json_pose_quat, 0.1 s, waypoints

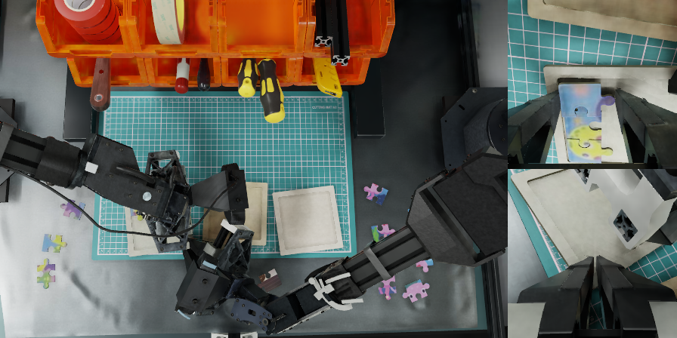R -164 76 18, 52 67 -53, 85 -45 26, 0. L -99 100 21, 6 2 -100, -99 -11 -6, 38. Camera -186 -10 790, 19 -3 -98, -2 -100 3
{"right": {"position": [-0.164, 0.076, 0.018], "rotation": [0.141, -0.715, -0.503, -0.465], "gripper": 0.000}, "left": {"position": [-0.099, 0.100, 0.021], "rotation": [0.028, -0.745, 0.667, -0.015], "gripper": 0.038}}

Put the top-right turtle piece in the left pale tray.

{"right": {"position": [-0.167, 0.073, 0.014], "rotation": [0.140, -0.716, -0.508, -0.459]}, "left": {"position": [-0.098, 0.099, 0.019], "rotation": [0.027, -0.740, 0.672, -0.014], "gripper": 0.034}}
